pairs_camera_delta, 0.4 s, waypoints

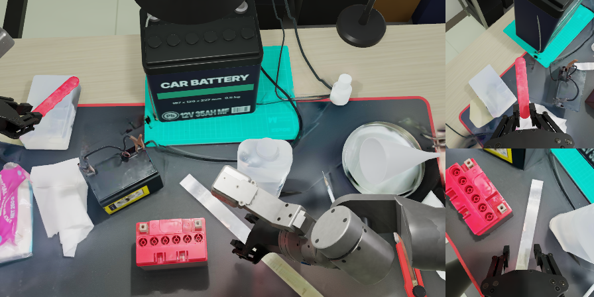R 36 135 754, -44 10 89, 50 -80 33, 41. L -294 -53 710, 39 -9 92, 77 57 -27, 16. Camera 823, 0 -38 -92

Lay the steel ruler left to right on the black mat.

R: position x=+6 y=+3 z=+27 rotation rx=-2.8 ry=+7.8 rz=+8.9 grip=+1 | L: position x=-40 y=-11 z=+75 rotation rx=-0.2 ry=-5.7 rz=-13.4 grip=-15
